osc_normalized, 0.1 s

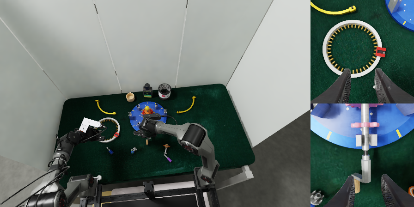R 248 -24 83, 16 -2 -99, 1 -100 2, 32. L 251 258 182, 54 -21 -82, -38 -93 -1, 29. Camera -141 -42 1051, 53 -3 -85, -8 -100 -1

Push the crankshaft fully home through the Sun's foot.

[0.007, -0.001, -0.034, 0.000, 0.000, 0.000, 0.39, 0.000, 0.000, 0.000, 0.000, 0.000, 0.000, 0.40]
